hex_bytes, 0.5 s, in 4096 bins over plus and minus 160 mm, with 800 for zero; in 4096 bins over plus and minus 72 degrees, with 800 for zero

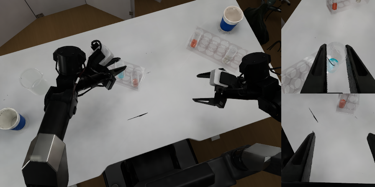R 177 710 247, -81 55 22, 21 -9 97, 69. L -64 695 320, 71 44 54, 61 0 -80, 29. Camera 942, 0 95 31, 100 0 0

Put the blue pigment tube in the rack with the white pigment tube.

AEA875C26ACA8F86D15DE85EBB08F46958068A2D26
